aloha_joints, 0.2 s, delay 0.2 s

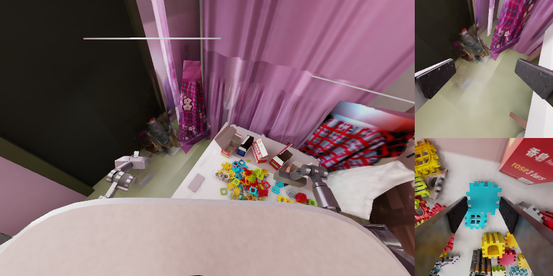R joints 117 -66 -95 -50 23 69 7, 452 -541 48, 15 -5 -99, -31 -95 0, 50. L joints -80 -89 104 -102 16 45 -19, 554 424 211, 75 0 -66, 0 -100 0, 94. Torso joints 228. Base. Camera 59 -3 1037, 63 0 -78, 2 -100 2
[-1.393, -1.551, 1.807, -1.780, 0.274, 0.778, -0.338, 1.00, 2.036, -1.155, -1.666, -0.873, 0.402, 1.205, 0.127, 0.53, 0.228, 0.000, 0.000, 0.000]

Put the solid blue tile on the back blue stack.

[-1.393, -1.551, 1.807, -1.780, 0.274, 0.778, -0.338, 1.00, 2.063, -1.167, -1.673, -0.787, 0.400, 1.148, 0.106, 0.48, 0.228, 0.000, 0.000, 0.000]
